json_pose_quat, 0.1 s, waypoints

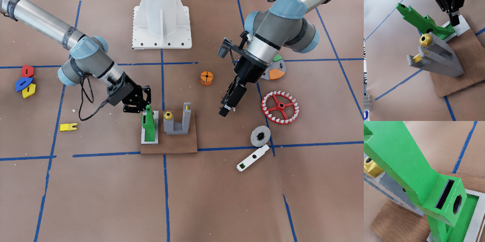R 464 -57 50, 36 61 -71, 44 -78 -45, 0. L 546 165 200, 47 -45 -76, -72 30 -62, 88. Camera 863 -5 804, -43 7 -90, 7 100 4
{"right": {"position": [0.464, -0.057, 0.050], "rotation": [0.290, -0.909, -0.161, -0.251], "gripper": 0.000}, "left": {"position": [0.546, 0.165, 0.200], "rotation": [0.088, -0.487, 0.802, -0.334], "gripper": 0.088}}

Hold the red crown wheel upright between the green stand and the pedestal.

{"right": {"position": [0.452, -0.064, 0.069], "rotation": [0.290, -0.909, -0.162, -0.253], "gripper": 0.030}, "left": {"position": [0.547, 0.165, 0.200], "rotation": [0.089, -0.486, 0.801, -0.338], "gripper": 0.087}}
